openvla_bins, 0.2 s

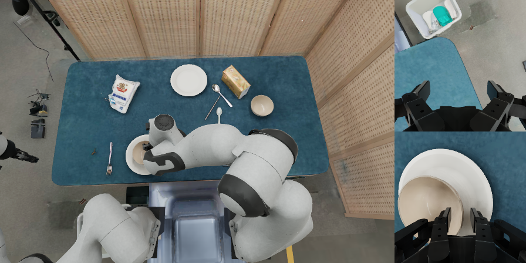R -198 86 1067, -25 36 90, 94 -12 32, 30. L -709 104 922, -1 33 94, -94 -32 10, 85. Camera 1107, 1 -32 -95

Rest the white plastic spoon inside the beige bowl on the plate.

135 120 111 128 131 129 90 128 128 128 128 128 128 255
